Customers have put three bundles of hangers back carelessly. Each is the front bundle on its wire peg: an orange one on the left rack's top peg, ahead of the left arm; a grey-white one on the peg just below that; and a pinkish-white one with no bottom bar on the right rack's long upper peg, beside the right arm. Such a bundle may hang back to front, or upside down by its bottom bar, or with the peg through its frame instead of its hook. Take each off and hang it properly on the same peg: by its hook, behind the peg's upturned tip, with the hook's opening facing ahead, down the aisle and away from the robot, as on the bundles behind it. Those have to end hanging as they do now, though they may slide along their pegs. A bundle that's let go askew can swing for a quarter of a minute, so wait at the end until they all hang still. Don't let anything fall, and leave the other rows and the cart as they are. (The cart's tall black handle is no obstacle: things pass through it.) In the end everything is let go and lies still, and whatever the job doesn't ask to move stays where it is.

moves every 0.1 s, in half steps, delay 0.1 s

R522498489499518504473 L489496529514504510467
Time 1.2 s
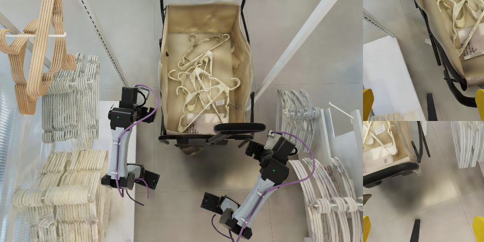C574 R589763291514589544595501468093 L458762336515590542595499468093

R543496477498538507473 L476492561528508522467
R571490460500564513486 L460474602549514539483
R586484448501582516500 L449454633563518551500
R596480428504598520500 L437424652576516565500
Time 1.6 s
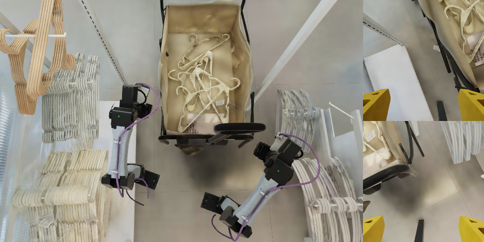C574 R596762288519589541587504452067 L456762343509586551593512464061

R596482415505606522500 L425404662584510575500
R590486403508610523500 L415382650585502584500
R584488396509612522500 L409364638586494587500
R574488387511614522500 L402342611585480590500
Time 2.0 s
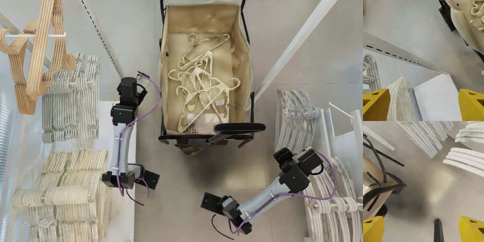C574 R613759276530589533551514415067 L447752364490562578579552469061

R570488382513614521500 L398330585583470590500
R562490376515614518500 L396322547578456588500
R556492372515614518500 L392320519572446584500
R546498377515608518500 L398336485564438573500
